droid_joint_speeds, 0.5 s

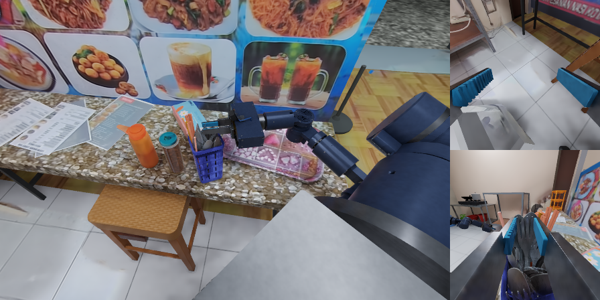R joints 105 -73 94 80 -80 62 -80, 521 -329 228, 58 82 -2, 82 -58 -1, 24. L joints -81 -95 98 -77 28 22 -25, 579 421 -158, 75 1 -66, -1 -100 -3, 91. Torso joints 557. Base. Head -42 50. Camera 133 -55 682, 48 -43 -76, -67 -74 -1

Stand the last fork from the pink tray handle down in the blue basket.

[0.00, -0.01, 0.01, -0.03, 0.01, 0.01, -0.03, 1.00, 0.00, 0.00, 0.00, 0.00, 0.00, 0.00, 0.00, 0.01, 0.000, 0.000, 0.000, 0.000, 0.00, 0.00]
